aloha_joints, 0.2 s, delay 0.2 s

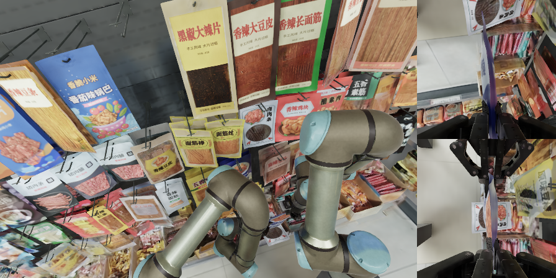R joints 67 -66 135 14 -280 -111, 300 -241 725, 19 11 -98, 98 -2 19, 3. L joints 29 -19 125 -246 -107 28, 315 -147 648, 11 -78 -61, 98 -1 18, 9. Camera -123 92 1800, 71 -5 -70, -24 -96 -17
[0.505, -0.329, 2.176, -4.302, -1.868, 0.481, 0.10, 1.170, -1.156, 2.348, 0.246, -4.888, -1.943, 0.03]

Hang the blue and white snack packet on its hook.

[0.505, -0.328, 2.176, -4.305, -1.869, 0.481, 0.00, 1.170, -1.156, 2.348, 0.246, -4.888, -1.943, 0.50]
